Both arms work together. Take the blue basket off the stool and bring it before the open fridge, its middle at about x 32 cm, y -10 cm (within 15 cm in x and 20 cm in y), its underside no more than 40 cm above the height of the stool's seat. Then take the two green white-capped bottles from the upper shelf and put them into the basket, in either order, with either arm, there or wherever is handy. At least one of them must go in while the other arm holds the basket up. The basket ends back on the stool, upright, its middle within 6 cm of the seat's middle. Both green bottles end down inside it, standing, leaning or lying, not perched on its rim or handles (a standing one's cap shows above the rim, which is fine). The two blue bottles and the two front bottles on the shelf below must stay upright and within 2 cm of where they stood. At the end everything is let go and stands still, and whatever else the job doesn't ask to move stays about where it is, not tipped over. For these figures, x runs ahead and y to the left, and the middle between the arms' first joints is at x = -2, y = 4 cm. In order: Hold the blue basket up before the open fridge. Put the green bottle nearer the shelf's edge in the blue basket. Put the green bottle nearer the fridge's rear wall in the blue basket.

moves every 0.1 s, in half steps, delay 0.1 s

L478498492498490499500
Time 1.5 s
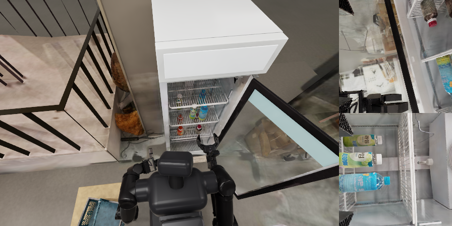C556 R561752387492481598599504509083e565754239 L507793350594510533518404478082e430766255

L456494484497480497500
L428494471494468498500
L408494463493458496500e483436379
L396496453491454495500e484414369
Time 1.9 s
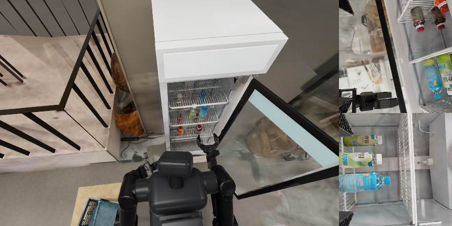C556 R561752387492481598599504509083e565754239 L499791347589509545519404482082e431762245

L395500442491454495500
L396496440492450494500
L399496440492450494500e531396403
L403498435495450493500e525394420
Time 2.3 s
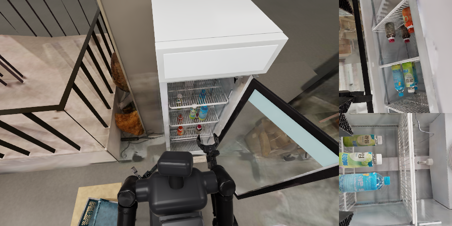C556 R561752387492481598599504509083e565754239 L474789337565507576519402493082e435742219

L408500429495452493500
L412502427494450492495
L411502426495450493495e548418461
L416502423498450493494e533424473
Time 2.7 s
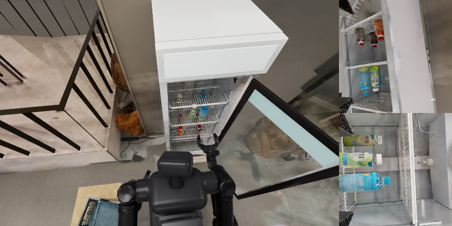C556 R561752387492481598599504509083e565754239 L454787324534506594515401501081e444724206

L423504418498452493495
L427506416498450493494
L428506414499450492500e502450488
L436506411499452492494e498460493
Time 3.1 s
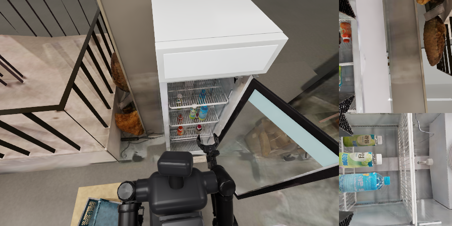C556 R561752387492481598599504509083e565754239 L439787311503504600510401504076e450712203

L440508406499452494495
L443508403501452496492
L444508402502450494494e501488498
L448510400504450495491e496494499
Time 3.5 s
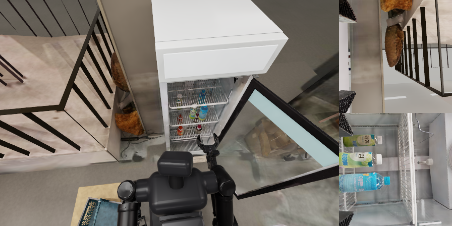C556 R561752387492481598599504509083e565754239 L422787289462503593504400504068e451705201

L455512398503454497494
L455512395503452497491
L453510394503450497493e497504500
L461510403503456497491e493508499
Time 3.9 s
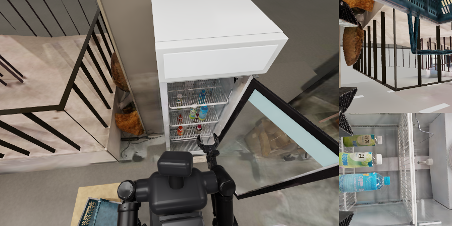C556 R561752387492481598599504509083e565754239 L411788267432501573501400502059e452705201

L465508411503460500494
L472506433503470500494
L480506452503478500500e487508500
L488502477502488501500e483506499
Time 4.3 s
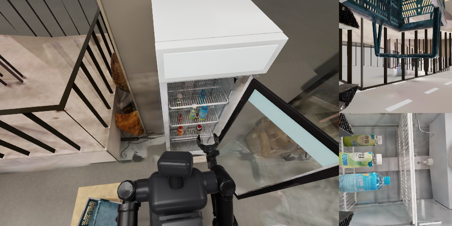C556 R561752387492481598599504509083e565754239 L404790250415500553500400500052e453706202

L498504496
hold
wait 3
L476500504500498500500
L451502506500494500500
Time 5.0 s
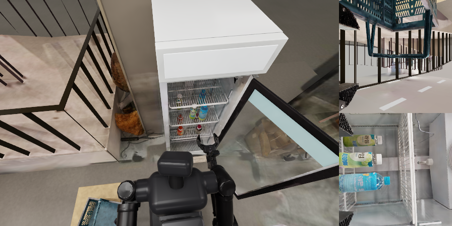C556 R561752387492481598599504509083e565754239 L404790248413500550500400500050e451707202

L423500511500490500500
L406498513500488500500e440508500
L402496515502488501493e428510502
L405498520502490501493
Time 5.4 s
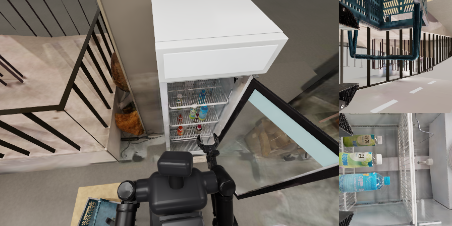C556 R561752387492481598599504509083e565754239 L387791249410501543499400501050e444708202

L417500519502492501490
L422496519502496501493
L435496516500498500492e464504506
L446496515500500503494e469504506
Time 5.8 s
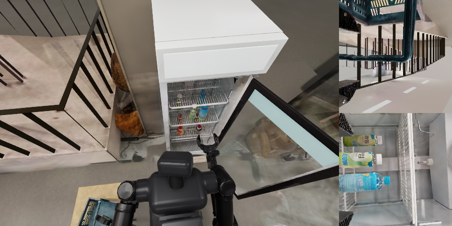C556 R561752387492481598599504509083e565754239 L371791253408501538499400500040e436710203

L473498511
L492500504
L500500500500500497464
L498500499500500497465
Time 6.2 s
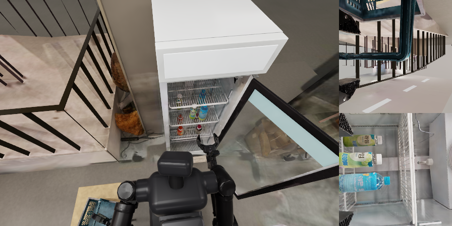C556 R561752387492481598599504509083e565754239 L366791254408500538500400500032e432710203

L498500499500500500473
L499500502500500500489
L499500502500500500489
L500498500500500500489
L504474508
L509450518499502502490
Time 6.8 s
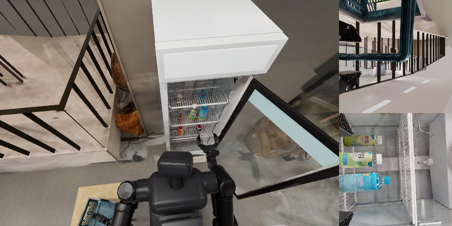C556 R561752387492481598599504509083e566754239 L366790255408501538499400500012e432709203

Re547494503 L529448550500522503490
Re563492505 L547464578502540501490
R496504499 L557480594500548500490
R496504499 L560486599500552500490
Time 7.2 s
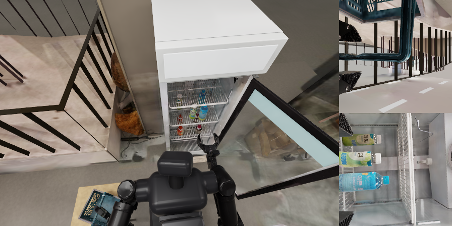C556 R561752387492481598600504509083e573753240 L373783267416500555500400500012e427703203

Re548490508 L562490601500552500490
Re564488511 L564490602500552500490
R496504499 L566490599500552500490
R498504499 L567490597502554501490e442496530
